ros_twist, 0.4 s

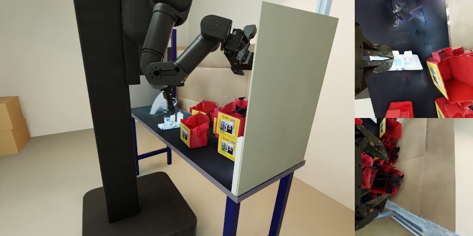R 381 -319 385, 78 25 -57, 31 -95 0, 95. L 188 201 90, 18 -8 -98, -7 -100 7, 0. Camera -312 -961 489, 40 86 -32, 91 -42 0

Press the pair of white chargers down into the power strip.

right_twist: {linear: {x: 0.000, y: 0.000, z: 0.000}, angular: {x: 0.00, y: 0.00, z: 0.00}}
right_gripper: {position: 0.095}
left_twist: {linear: {x: 0.001, y: 0.002, z: -0.027}, angular: {x: 0.00, y: 0.00, z: 0.00}}
left_gripper: {position: 0.000}
